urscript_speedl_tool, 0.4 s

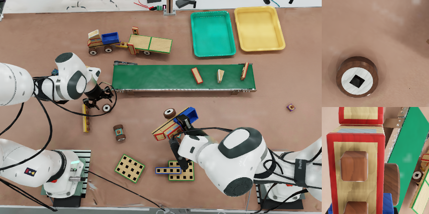R 51 746 177, -34 71 62, -35 -71 62, 53. L -336 944 328, 15 97 -20, 87 -3 50, 73. Camera 1024, -4 95 31, 100 4 0

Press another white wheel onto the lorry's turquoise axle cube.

speedl(in_tool([0.001, -0.003, 0.002, 0.01, 0.00, -0.01]), a=5) # right
rq_move(220) # right
speedl(in_tool([0.008, -0.008, 0.007, 0.01, 0.02, -0.02]), a=5) # left
rq_move(44) # left
